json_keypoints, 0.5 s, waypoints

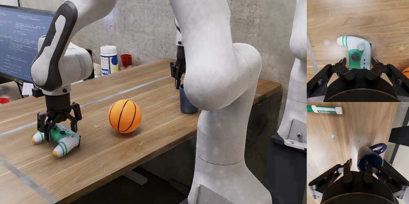R 452 -182 97, -4 17 -98, -100 1 5, 42. L 550 322 30, 0 0 -100, -5 -100 0, 85. Camera -409 920 579, 63 -68 -37, -73 -68 0
{"right": {"points": [457.0, -202.5, 215.4, 482.8, -182.1, 95.9, 420.7, -181.4, 98.8]}, "left": {"points": [550.1, 321.7, 150.2, 547.0, 269.4, 30.2, 552.8, 374.2, 30.2]}}

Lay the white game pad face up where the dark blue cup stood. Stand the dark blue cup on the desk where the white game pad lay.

{"right": {"points": [455.7, -199.0, 213.4, 460.4, -178.2, 94.8, 440.4, -178.2, 95.8]}, "left": {"points": [550.1, 321.6, 150.2, 548.7, 299.8, 30.2, 551.2, 343.7, 30.2]}}
